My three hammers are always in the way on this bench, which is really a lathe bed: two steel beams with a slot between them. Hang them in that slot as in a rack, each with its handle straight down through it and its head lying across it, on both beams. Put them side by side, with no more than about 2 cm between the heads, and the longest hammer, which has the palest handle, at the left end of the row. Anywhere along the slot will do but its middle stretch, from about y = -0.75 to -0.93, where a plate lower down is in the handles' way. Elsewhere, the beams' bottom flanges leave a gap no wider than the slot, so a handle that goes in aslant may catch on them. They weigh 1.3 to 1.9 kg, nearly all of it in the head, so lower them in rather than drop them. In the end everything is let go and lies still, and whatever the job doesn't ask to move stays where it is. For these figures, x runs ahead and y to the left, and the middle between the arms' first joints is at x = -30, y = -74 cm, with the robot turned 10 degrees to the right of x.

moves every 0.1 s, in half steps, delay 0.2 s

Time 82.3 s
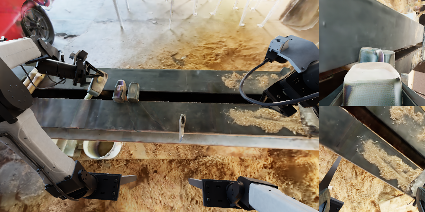C564 R574577293505596529582480554098 L435620339577560521561421501049

L550510467471484434490
L552494466470484436490
L552484466468484436490
L544488468473486449490
L540490470477490456490
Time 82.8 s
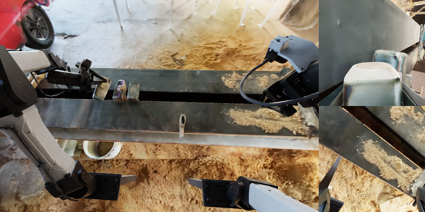C564 R574577293505596529582480554098 L435630339581554521556417499049

L535492473481490463490
L533496469480492465490
L533500469481494467490
L531502470483496471490
L530506471485498474490
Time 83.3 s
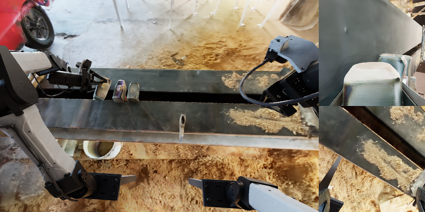C564 R574577293505596529582480554098 L434632341581555523557418496049

L528508472487498477490
L525512476491500480490
L525512476491500480490
L525512476491500480490
L525512476491500480490
L527512475491500480490
L525510476491500480490
L525510476489500481490
L522510478488500484490
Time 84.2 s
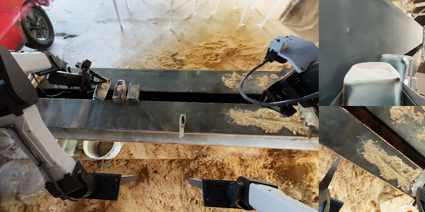C564 R574577293505596529582480554098 L434632341580555524557418496049

L520510479488500486490
L518510483487500489490
L514510485486500492490
L511510487486500496490
L507510489486500499490
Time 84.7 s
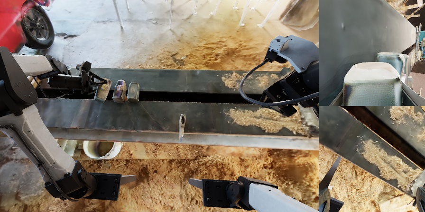C564 R574577293505596529582480554098 L435632340583549525552415495049

L505510488487500501490
L503508489488500503490
L501508490488500503490
L498508489490500503490
L497508490490500503490
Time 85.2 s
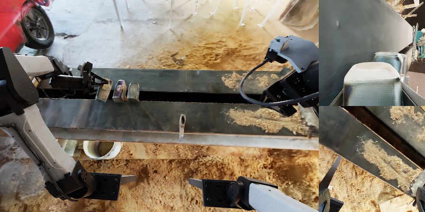C564 R574577293505596529582480554098 L437632339585547524549413496049

L496508493493500504490
L496508493493500504490
L494508494493500504490
L494506494496500505490
L494506494
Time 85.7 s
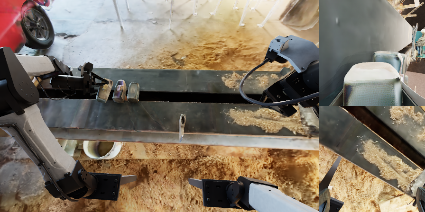C564 R574577293505596529582480554098 L437633339585547523549413498049

L495506496
L495506496
L495506496
L495506496
L495506496
L495506496
L495506496
L495506496
L495506496
L498506497
L498506497
L498506497
L498506497
L499504498
L499504498
L499504498
L498504497
L499504498
L503498498499500503525
L508490498499500503525
L504488500501500502522
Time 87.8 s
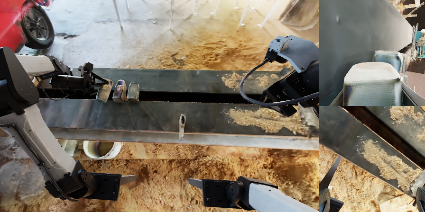C564 R574577293505596529582480554098 L437633339585548522549413500050

L498492508510502501500
L487492514515502498500
L477490516515502498500
L466490517515504498500
L455490522518502494500
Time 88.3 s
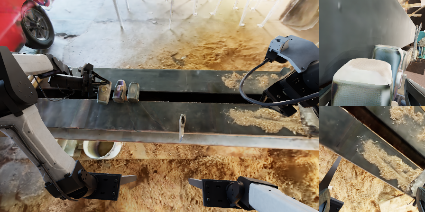C564 R574577293505596529582480554098 L437632336583552519552415506072

L454482529523502491500
L457468534530502492500
L467450540535504505500
L474444538536506518500
L483428538536508535500
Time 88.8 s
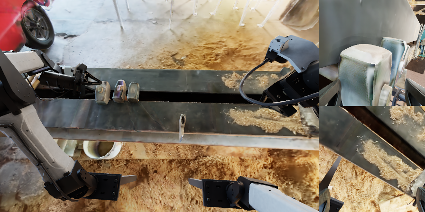C564 R574577293505596529582480554098 L429629334582555514554417513073

L486400543540508549500
L494408542541512555500
L506432538535514556500
L510478529526516554500
L510510525522516554500
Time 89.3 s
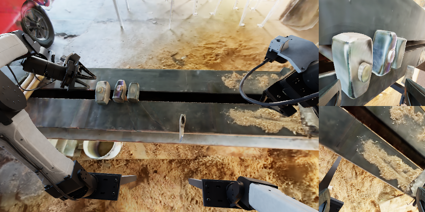C564 R574577293505596529582480554098 L428616332567573512572432510073

L505522525523516556500
L499516535529516555500
L492504551536514542500
L489498557539512540500
L490496559540510537500
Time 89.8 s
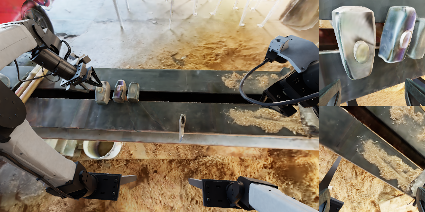C564 R574577293505596529582480554098 L433617324539592500592461506073

L495496559540512533500
L498490561542512533500
L498486564543512535500
L497486566542510529500
L498484573542510524500
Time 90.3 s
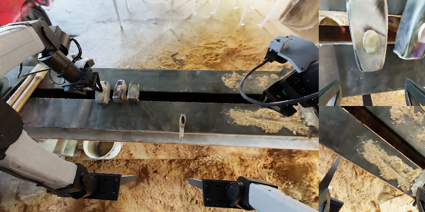C564 R574577293505596529582480554098 L432618320515599500599485503073

L499484574541510518500
L501488573538510510500
L505488573536512502500
L506488575536512498500
L511488575535514496500
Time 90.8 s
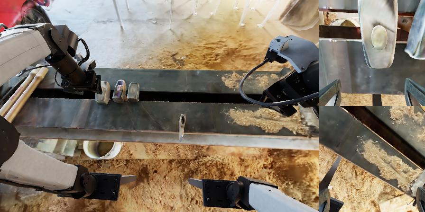C564 R574577293505596529582480554098 L431617319499600504600501502073

L512488574534514494500
L513486575533514493500
L513486571531514494500
L512486565529512495500
L510488557525510495500
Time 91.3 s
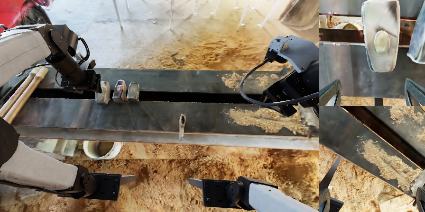C564 R574577293505596529582480554098 L430617320498600507600502501073

L505488548521506497500
L500490537516502500500
L497492527512500500500
L498496517507498500500
L498498508
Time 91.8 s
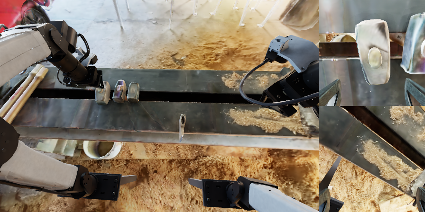C564 R574577293505596529582480554098 L432616326501599516600500496073

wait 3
L498504497
L498504497
L498502497
L498502497
L498504497
L500502496
L501502497
L503528498498494501500
L504550500498486501500
